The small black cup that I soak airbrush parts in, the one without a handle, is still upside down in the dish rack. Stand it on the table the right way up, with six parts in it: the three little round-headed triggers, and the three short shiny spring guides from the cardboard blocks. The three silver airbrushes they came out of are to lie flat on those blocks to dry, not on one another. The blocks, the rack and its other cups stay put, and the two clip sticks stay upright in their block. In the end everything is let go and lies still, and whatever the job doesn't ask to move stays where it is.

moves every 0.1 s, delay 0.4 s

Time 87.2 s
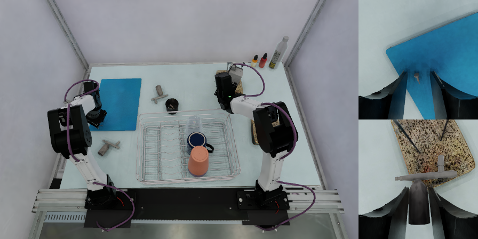C559 R550718421522549584593517466028 L394735384457589517538500593034

L500503497
L500503497
L500503497
R500501506 L500503497499500500466
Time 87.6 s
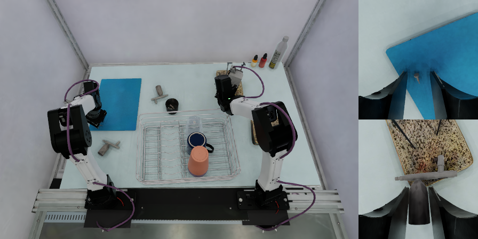C559 R551720420523551583593515465028 L394735384457589517538500592034

R500504512 L500503497499500500466
R500506518 L500503496498500500478
R499504523 L501503494497500500494
R499498524503499501490 L501502495497500500494
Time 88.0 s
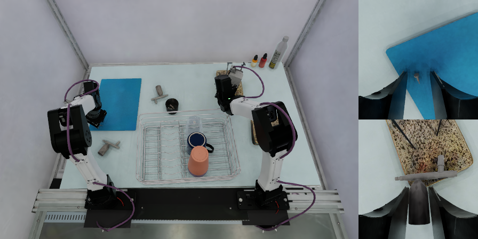C559 R551720420523550583593515465028 L394735384457589518538500592028

R500496522504499502490 L501503495497500500494
R500497518504499502490 L500493495
R500500515503499501490 L500484496
R499500512 L500479496
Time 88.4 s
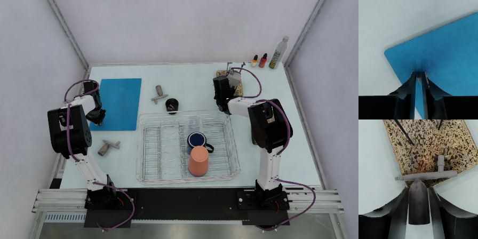C559 R551727423524553581593513464028 L394735385457588518538499592007

R500500509 L500475497
R501500506 L499475502
R501500505 L498475507504500501494
R501500505498498500517 L497475512506500501494
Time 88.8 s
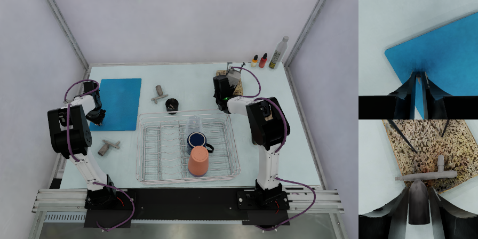C559 R551727425524550583592515464028 L394735384457589517538500592007

R501500505498498500517 L497476515507500502494
R501500504498498500515 L496475516508500502494
L496475517509500502494
L496477516508500502494
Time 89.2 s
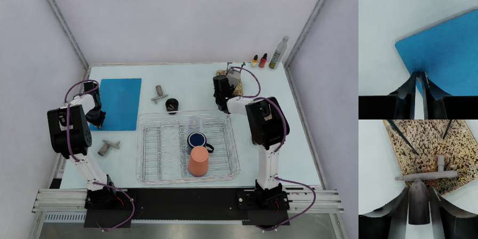C559 R551727426524549584592516464028 L395735380459590511539507592007

R498501499 L497482511507500501494
R499501499 L498491506504500501494
R498491493
R498481487 L500504498
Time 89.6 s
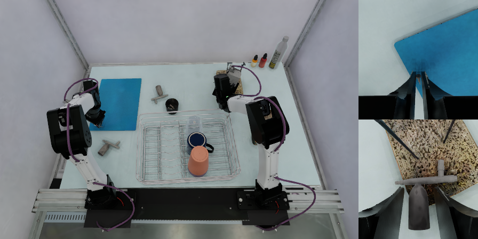C559 R551727428523550583592516465043 L394732382458590513539505592007

R498470482 L513498501499506500494
R498459478 L525491505499513500494
R502440480 L546480511499525500494
R506431480503500501500 L564469517500534500494
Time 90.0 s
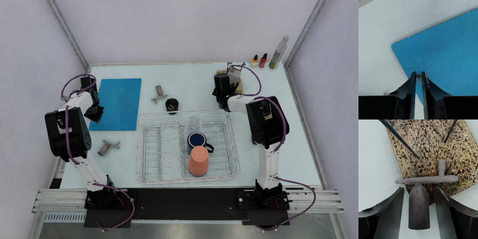C559 R551727427523551583593515465043 L394728384457589518539500592007

R521439471491494500500 L577463523501542499494
R533448463480488499500 L581462524501545499494
R548458453471483498505 L582469522500546499494
R558468442466481497505 L582476519498546500494
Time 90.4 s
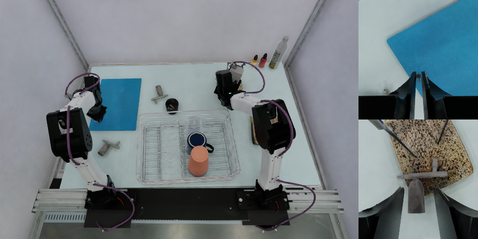C559 R553717423523552582593514465043 L400726385459589521549502587007

R551479436465479497505 L584482519498546500494
R541485435465477498500 L586488520497546500494
R526489445472480499500 L588500520496546500494
R516491455478483499500 L590509519495546500494
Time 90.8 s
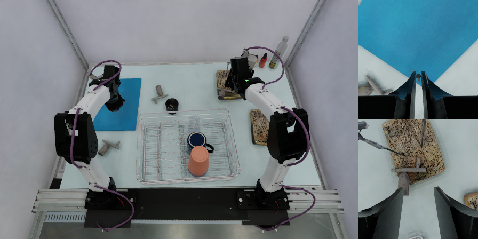C559 R564700417517563575595509471046 L423714394471587539581500558007

R504498469485488500500 L590514518495545500494
R498501479490492500500 L592515519496545500494
R497502489495496500500 L587517518497542500494
R498502494498498500500 L582521515497540500494
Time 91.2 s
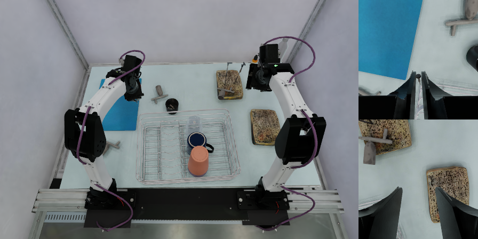C559 R580693402508583555599500485049 L451706402493586550599501513007

R498501498 L563521508497532500494
L547520504497525499494
L528516499496516499494
L518511498497510499494
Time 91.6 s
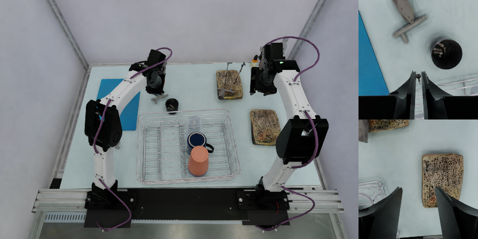C559 R580693397505587549600500492049 L474707409510586549597502477007

L514509497497507498494
L513510496497505498494
L513511496497504498494
L513511497498503498494
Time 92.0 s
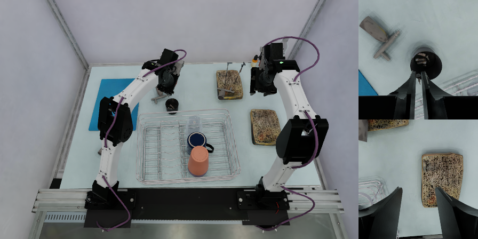C559 R580693397504587548600499492049 L485710412519587546590503457007

L512510498498503498494
L510508499499502498494
L507504500
R500497501 L503499503
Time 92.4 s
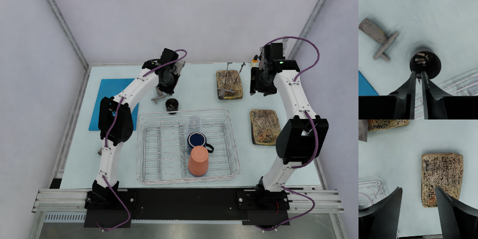C559 R580693397504587548600499492049 L485710412520587544589502455007

R500497501 L501497504
R500497500 L500498503
R500497500 L500498502
R500497500 L499498501
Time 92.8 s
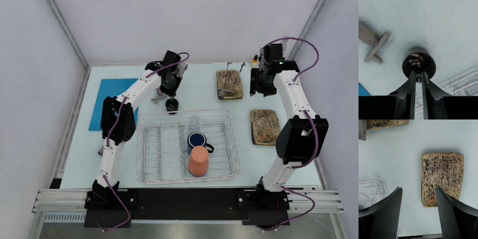C559 R580694397504588548600499492049 L488713411522588541588500453007

R500498500
L498500499
L498500499
L498500499
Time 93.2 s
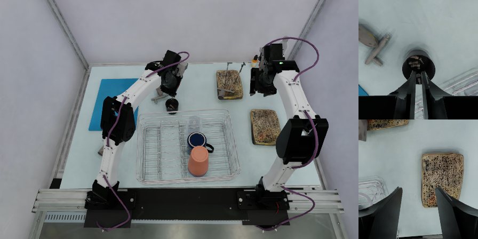C559 R580694397504588548600499492049 L488713412523588543588500453007

L498500499
L498500499
L498500499
L498499499
L498499499
L499498500
L499498500
L499497500
